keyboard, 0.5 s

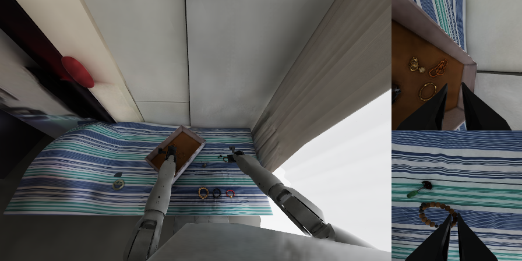R 320 994 404, -2 96 27, 100 1 5, 12. L -200 882 465, -15 58 80, 24 -76 60, 29. Base. Camera 1052, 0 81 59, 100 0 0

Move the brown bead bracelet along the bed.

R> d2 r3 w4 x7
